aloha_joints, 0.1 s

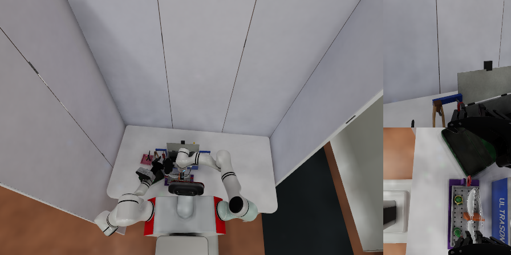R joints 83 112 -137 -64 -109 -81 166, 293 31 109, 3 4 -100, 100 -1 3, 13. L joints 9 -102 133 77 145 -28 -174, 396 166 144, 90 -39 -21, -40 -92 -2, 28. Camera -186 -14 1447, 54 -1 -84, 0 -100 1
[0.157, -1.784, 2.327, 1.348, 2.538, -0.484, -3.038, 0.45, 1.450, 1.947, -2.397, -1.116, -1.911, -1.407, 2.898, 0.20]

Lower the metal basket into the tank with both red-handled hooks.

[0.306, -1.978, 2.213, 1.435, 2.524, -0.315, -2.847, 0.45, 1.296, 1.804, -2.490, -1.481, -2.037, -1.325, 3.172, 0.19]
